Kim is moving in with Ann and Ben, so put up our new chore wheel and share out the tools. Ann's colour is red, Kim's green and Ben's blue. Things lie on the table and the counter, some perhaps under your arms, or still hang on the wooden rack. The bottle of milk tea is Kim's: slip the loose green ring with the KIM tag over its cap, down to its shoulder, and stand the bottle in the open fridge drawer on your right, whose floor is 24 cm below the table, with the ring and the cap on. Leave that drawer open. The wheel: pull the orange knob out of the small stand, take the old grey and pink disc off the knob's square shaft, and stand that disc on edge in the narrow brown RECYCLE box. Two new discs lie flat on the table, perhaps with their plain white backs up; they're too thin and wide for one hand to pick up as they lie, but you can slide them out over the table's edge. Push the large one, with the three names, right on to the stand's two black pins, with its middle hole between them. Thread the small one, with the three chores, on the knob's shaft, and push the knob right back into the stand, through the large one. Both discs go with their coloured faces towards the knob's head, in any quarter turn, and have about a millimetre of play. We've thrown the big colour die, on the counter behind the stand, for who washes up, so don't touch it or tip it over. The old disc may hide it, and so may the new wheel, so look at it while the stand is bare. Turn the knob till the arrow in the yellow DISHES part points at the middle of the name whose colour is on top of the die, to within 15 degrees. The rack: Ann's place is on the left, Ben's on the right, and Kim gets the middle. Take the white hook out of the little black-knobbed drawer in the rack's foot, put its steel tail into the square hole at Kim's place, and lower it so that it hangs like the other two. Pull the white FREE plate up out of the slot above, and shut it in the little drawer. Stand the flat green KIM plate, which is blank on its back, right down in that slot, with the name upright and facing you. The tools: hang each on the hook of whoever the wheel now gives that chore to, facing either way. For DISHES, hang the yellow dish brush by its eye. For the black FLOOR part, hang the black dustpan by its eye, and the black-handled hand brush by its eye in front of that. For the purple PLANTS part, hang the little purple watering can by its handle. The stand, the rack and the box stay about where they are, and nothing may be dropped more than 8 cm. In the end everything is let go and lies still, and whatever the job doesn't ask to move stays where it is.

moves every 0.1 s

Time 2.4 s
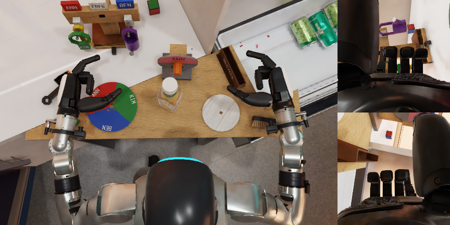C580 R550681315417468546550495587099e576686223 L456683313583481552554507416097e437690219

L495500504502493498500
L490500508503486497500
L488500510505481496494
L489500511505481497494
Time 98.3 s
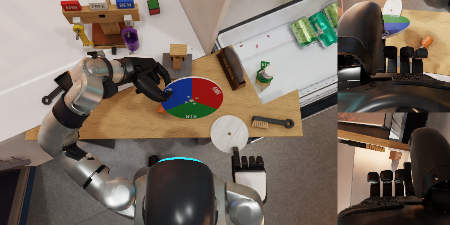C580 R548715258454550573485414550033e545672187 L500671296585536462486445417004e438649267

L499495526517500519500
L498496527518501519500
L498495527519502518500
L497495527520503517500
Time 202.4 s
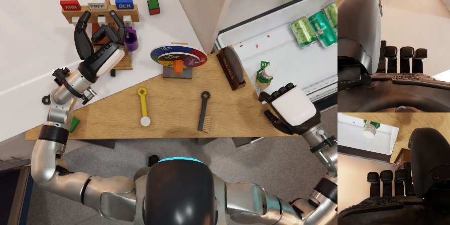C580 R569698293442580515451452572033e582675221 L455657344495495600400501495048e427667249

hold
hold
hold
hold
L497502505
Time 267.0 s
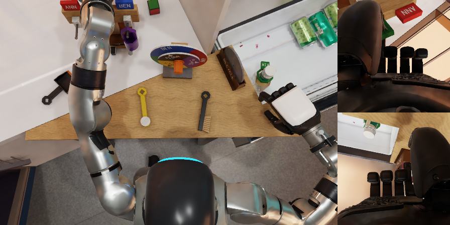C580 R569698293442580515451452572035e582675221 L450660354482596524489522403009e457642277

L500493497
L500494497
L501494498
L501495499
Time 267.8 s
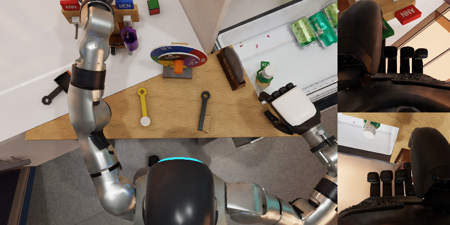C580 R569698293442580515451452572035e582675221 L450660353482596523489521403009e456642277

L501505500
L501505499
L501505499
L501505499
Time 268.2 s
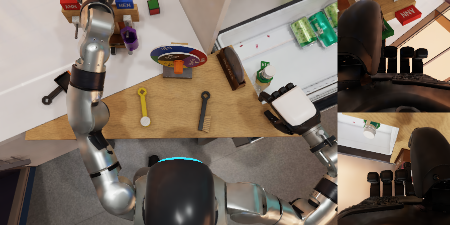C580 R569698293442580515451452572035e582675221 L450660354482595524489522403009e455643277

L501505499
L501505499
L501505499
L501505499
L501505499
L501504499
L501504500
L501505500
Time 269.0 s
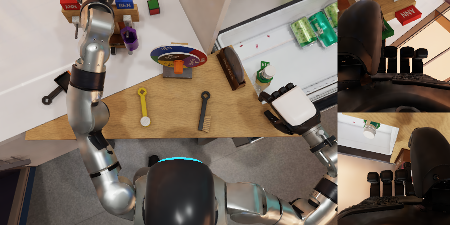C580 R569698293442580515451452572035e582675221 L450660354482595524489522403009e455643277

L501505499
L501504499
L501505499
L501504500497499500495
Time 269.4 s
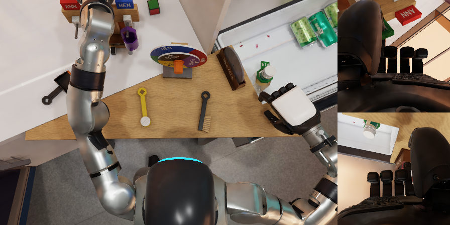C580 R569698293442580515451452572035e582675221 L450660354482595524489522403009e456642277

L501502500497497500495
L499502500496495500495
L501501501497496501495
L499502501498497501495
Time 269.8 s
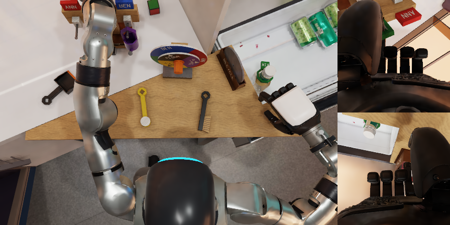C580 R569698293442580515451452572035e582675221 L450660353482596520495519402009e460640278

L500504501
L501505501
L501506500
L501507499
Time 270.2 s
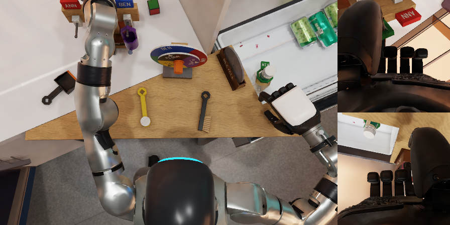C580 R569698293442580515451452572035e582675221 L450660354481596521495521402009e461640278

L501507499
L501507499
L501507499
L501507499
L501507499
L501507499497500501495
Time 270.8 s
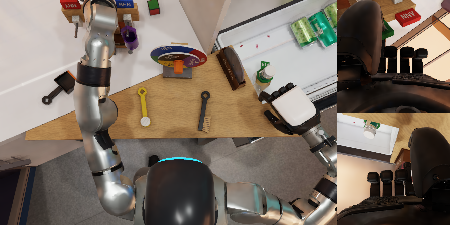C580 R569698293442580515451452572035e582675221 L450660354481596522495521402009e460641278

L501507499497500501495
L499506498
L501506499
L501507498497501501495
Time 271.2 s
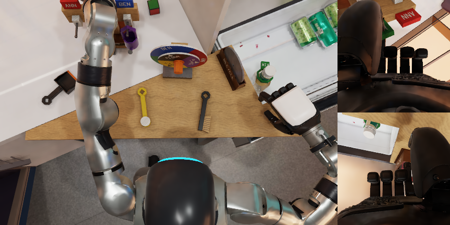C580 R569698293442580515451452572035e582675221 L450660354482596521495521402009e461640278

L500506498
L501506499
L501507499
L501506499
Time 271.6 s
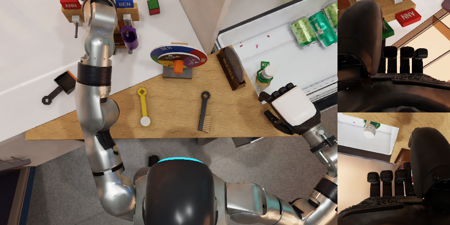C580 R569698293442580515451452572035e582675221 L450660354482596521495520402009e461640278

L501506499
L501506499
L501503499
L501499499
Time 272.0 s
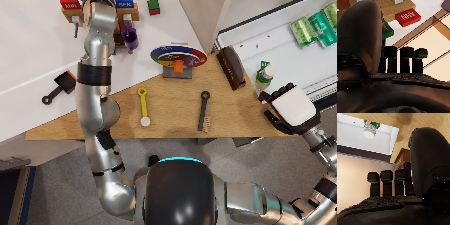C580 R569698293442580515451452572035e582675221 L450660354482596520495519402009e462639278

L500496498
L499492499e513489497
L501494501
L501497501
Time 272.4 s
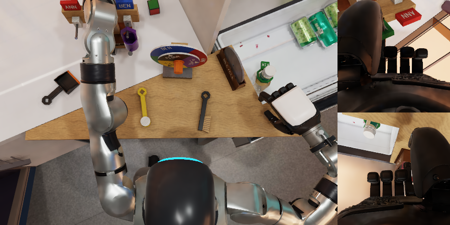C580 R569698293442580515451452572035e582675221 L450660353482597518495517402009e466637277

L500496501
L501496501e496501500
L501496501e496502500
L501496501e496502500
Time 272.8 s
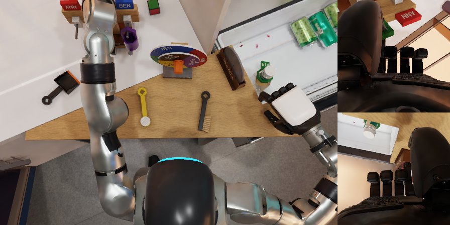C580 R569698293442580515451452572035e582675221 L450660353482597518495517402009e466637277

L501496501
L501496501
L501496501
L501497501
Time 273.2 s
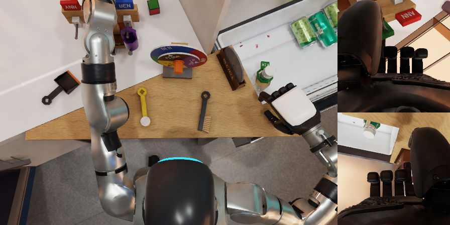C580 R569698293442580515451452572035e582675221 L450660353482597518495517402009e466637277

L501497501e496502500
L500497500e496502500
L500497500
hold
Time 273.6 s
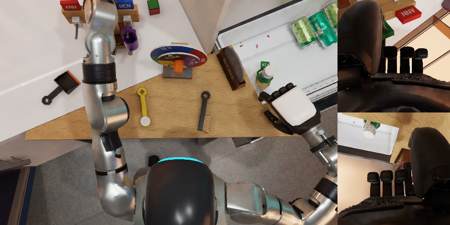C580 R569698293442580515451452572035e582675221 L451659354481596519494518402009e466637278

hold
hold
hold
hold
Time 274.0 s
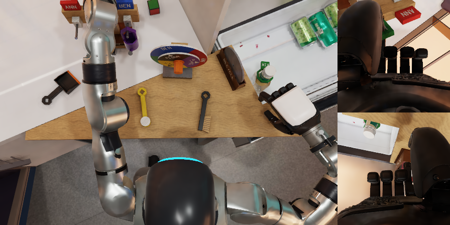C580 R569698293442580515451452572035e582675221 L451659354481596518494518402009e466637278

hold
hold
hold
L498501500500500502495
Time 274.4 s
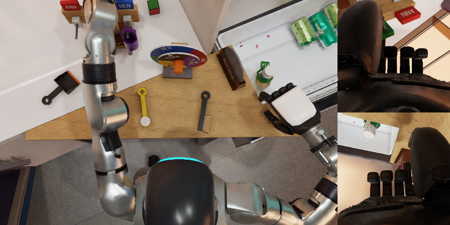C580 R569698293442580515451452572035e582675221 L450659354481596518494518402009e466637278

L498501501500500504495
L498499501501500504495
Le497505502
L500501500
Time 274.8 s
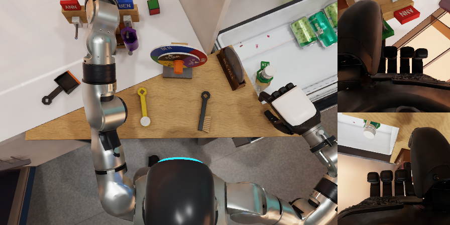C580 R569698293442580515451452572035e582675221 L450660354478596519493518402009e465639278

L500504500
L500505500
L502508499
L502508499
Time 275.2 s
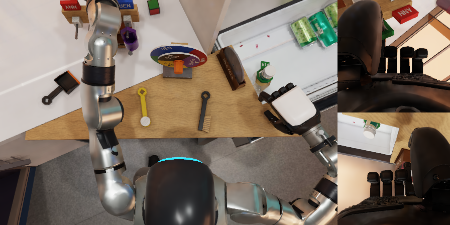C580 R569698293442580515451452572035e582675221 L449660354475595521493520402009e463642279

L501507499
L501508499498500498495
L501508499497500498495
L501507499497500498495
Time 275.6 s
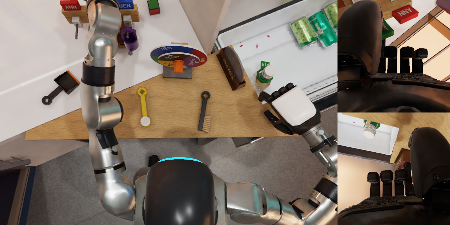C580 R569698293442580515451452572035e582675221 L449660354476595521494520402009e462642279

L501508499497500498495
L501507499
L502507499
L502507499
L502506499
L502506499
L502506499
L502506499
L502506499
L502506499
L502506499
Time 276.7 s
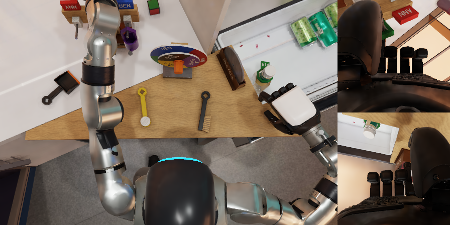C580 R569698293442580515451452572035e582675221 L449660354477595521494520402009e463642279

L502506499
L502502499
L502498499
L500498498499500503495
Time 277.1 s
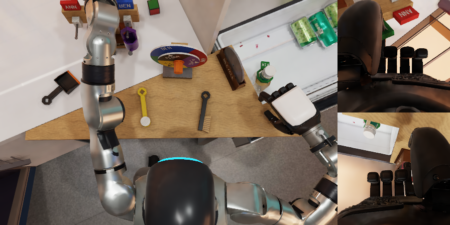C580 R569698293442580515451452572035e582675221 L449660354478596519494519402009e463641279

L500497498500499507495
L500495499502499510495
L497495498502498510495
L498497499501499508495
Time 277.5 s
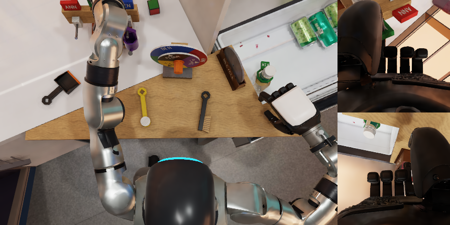C580 R569698293442580515451452572035e582675221 L450659354470593520492519402009e463643279

L498499499501499505495
L497500499
L497499500
L497500500
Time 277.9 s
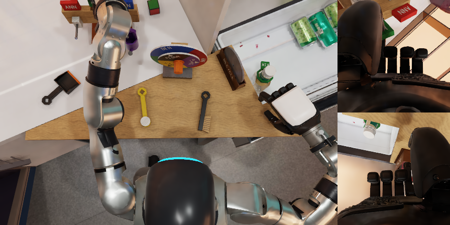C580 R569698293442580515451452572035e582675221 L451659354468592521492520402009e462644280

L496500499
L496500499
L497500500
L497500500
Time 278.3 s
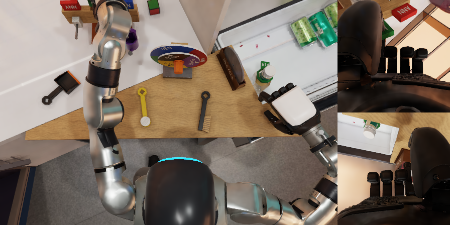C580 R569698293442580515451452572035e582675221 L451659354467592521492520402009e462644280

L497500500
L497500499
L497500499
L497500499
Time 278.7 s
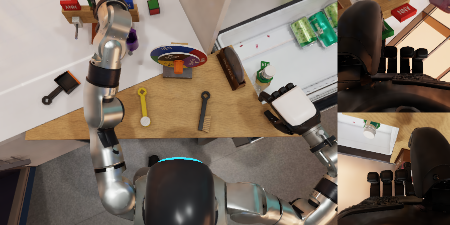C580 R569698293442580515451452572035e582675221 L450659354467592521492520402009e463644280

L497500499
L497500499
L498500499
hold
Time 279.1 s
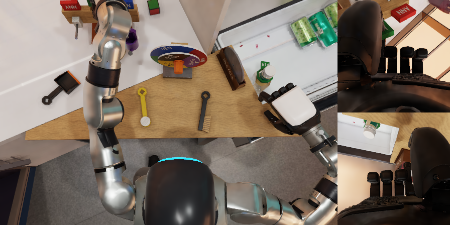C580 R569698293442580515451452572035e582675221 L450659354467592521492520402009e462644280

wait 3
L500500499499498500495
L500501497499497500495
L501502498
L502503500
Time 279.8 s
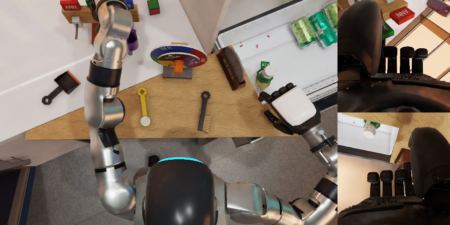C580 R569698293442580515451452572035e582675221 L449659353466592520495519402009e463644280

L502504501
L503505501
L503505501
L502505501
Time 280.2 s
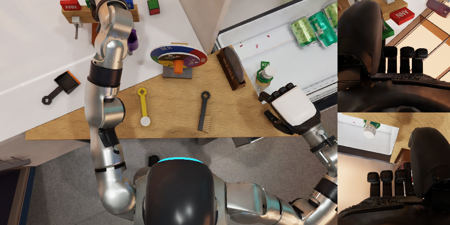C580 R569698293442580515451452572035e582675221 L449659353466592520496519402009e463644280

L502505501
L503505501
L503505501
L503505501
L503505501
L503505501
L503505501
L503505501
L503505501
L503505501
L503505501
L504506501498501499495
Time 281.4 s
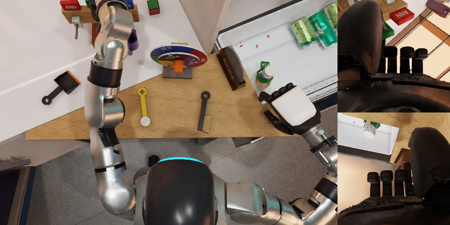C580 R569698293442580515451452572035e582675221 L449659353466592520496520402009e463644280

L505507502
L506508502497501499495
L507509502497502500495
L507509502497503500495
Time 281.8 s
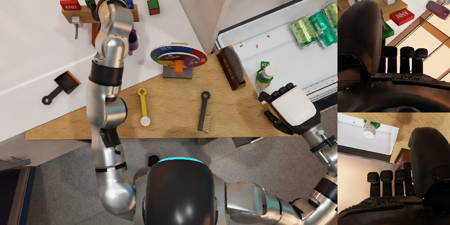C580 R569698293442580515451452572035e582675221 L449659353466592518498519402009e464643280

L508508502498503500495
L507509502498503500495
L507509502498502500495
L507509502498503500495
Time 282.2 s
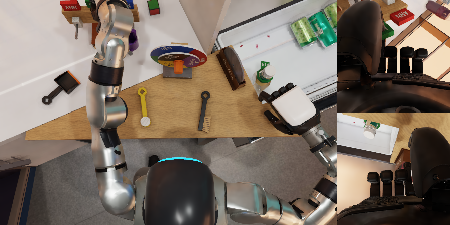C580 R569698293442580515451452572035e582675221 L449659353466592518497519402009e464643280

L506509502498502500495
L508508502498503500495
L506508502498502500495
L508509502498503500495
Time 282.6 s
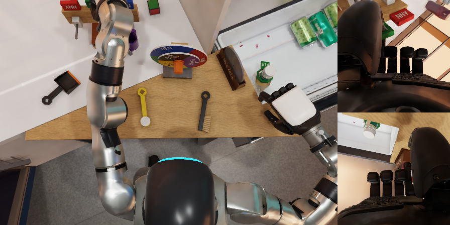C580 R569698293442580515451452572035e582675221 L449659353466592518498518402009e465643280

L507509502498503500495
L508508502498503500495
L508508502498503499495
L507508502498503499495
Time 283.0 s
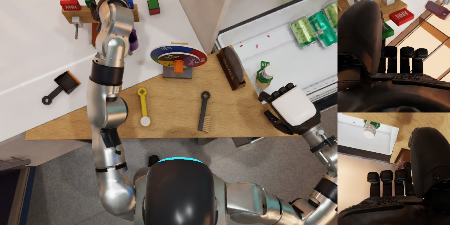C580 R569698293442580515451452572035e582675221 L449659353466592518498518402009e465643280

L508509502498503499495
L507508502498503500495
L505506500
L503504499499502500495
L502501497
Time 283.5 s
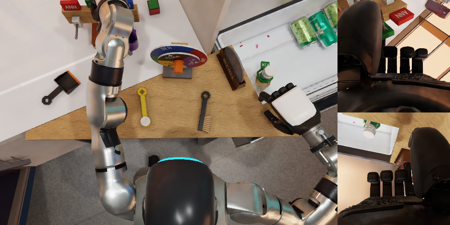C580 R569698293442580515451452572035e582675221 L449659353465592518496518402009e464644280

L499499496500500499495
L499497495
L499493496
L501492496500501499495
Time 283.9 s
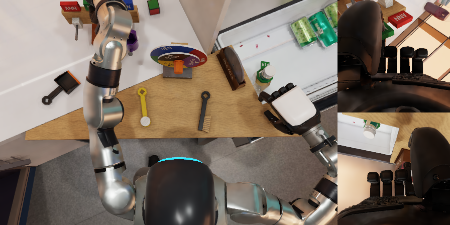C580 R569698293442580515451452572035e582675221 L448660351464592516497517401009e462645280

L504491498499502500495
L507492499
L507493500
L508492502502503500495
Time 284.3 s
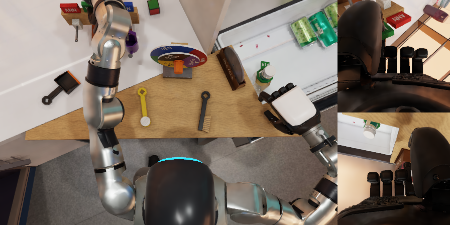C580 R569698293442580515451452572035e582675221 L447660350464592514498514401009e463643279

L508492502502502499495
L507492502502502499495
L507493502502502499495
L507494502502503500495
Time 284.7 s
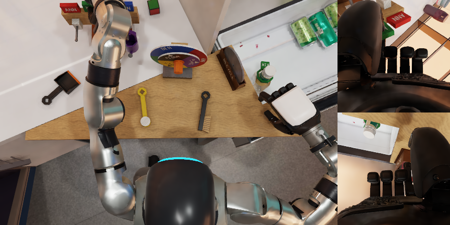C580 R569698293442580515451452572035e582675221 L448659350464592514497514401009e463643279

L506494502502502500495
L504496502
L501497502
L500498502
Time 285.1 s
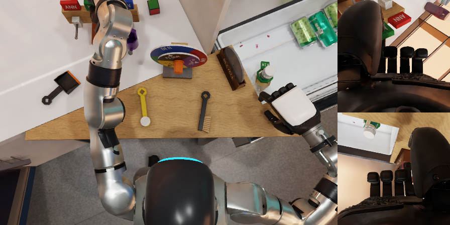C580 R569698293442580515451452572035e582675221 L449658350464592515496515401009e463643279

hold
hold
hold
hold
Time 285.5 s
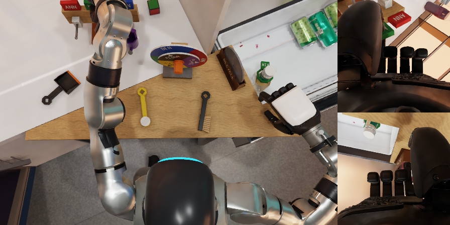C580 R569698293442580515451452572035e582675221 L449658351465592516496515401009e463643279

hold
hold
hold
hold
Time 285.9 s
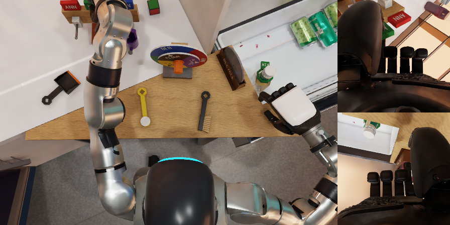C580 R569698293442580515451452572035e582675221 L449658351465592516496516401009e463643279

hold
hold
hold
hold
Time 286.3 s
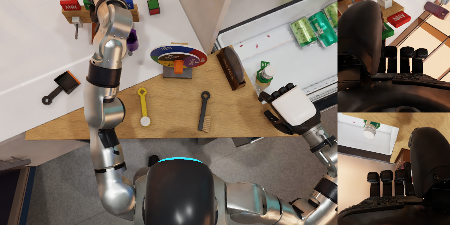C580 R569698293442580515451452572035e582675221 L449658351464592516496516401009e463643279

hold
hold
hold
hold
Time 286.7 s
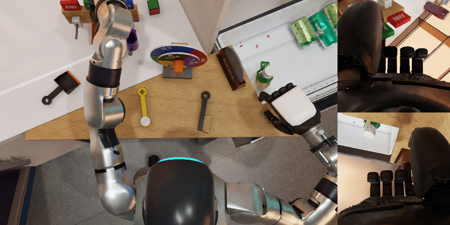C580 R569698293442580515451452572035e582675221 L449658351464592516496516401009e464643279

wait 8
L501500502500499501495
L502501503500498502495
L501502504499497502495
L499503504499496502495
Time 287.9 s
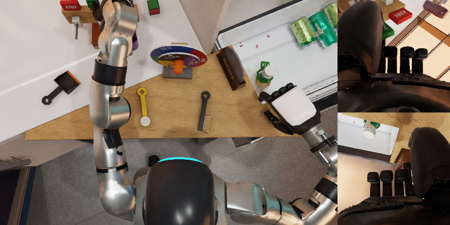C580 R569698293442580515451452572035e582675221 L451657352463591516497516401009e467641279

L498506502499497502495
L494508500499498502495e499505502
L496504500
L498501499
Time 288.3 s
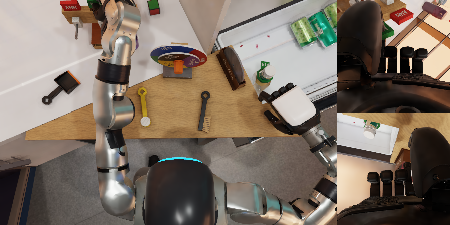C580 R569698293442580515451452572035e582675221 L451658353462591516498516401009e469641279

L498503499
L498504499
L498504499
L499503499
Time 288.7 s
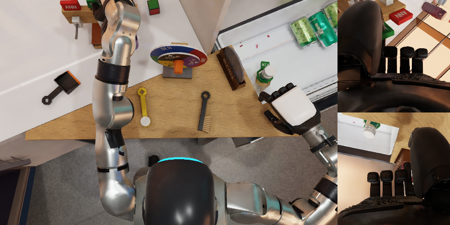C580 R569698293442580515451452572035e582675221 L450659352461591515498516401009e468641279

L500502499
hold
hold
hold
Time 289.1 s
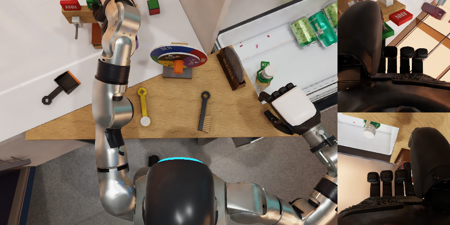C580 R569698293442580515451452572035e582675221 L450659352461591515498516401009e468642280

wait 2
L500501500
L500503500
L500503500
L501503501
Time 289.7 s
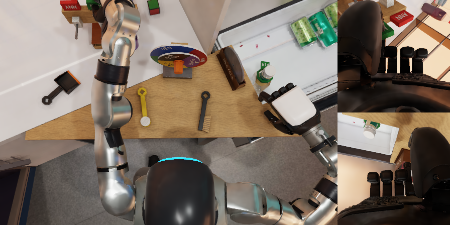C580 R569698293442580515451452572035e582675221 L450660352461591515499515401009e467642280

hold
hold
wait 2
L502500500
L503500500
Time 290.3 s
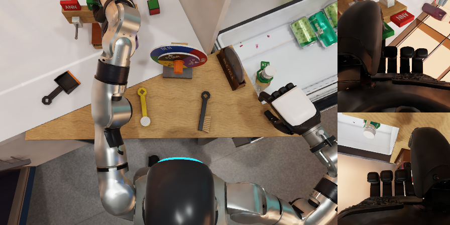C580 R569698293442580515451452572035e582675221 L450660352461591515499516401009e467643280

L504500500
L505500500
L502501499499499498495
L499501499499499496495
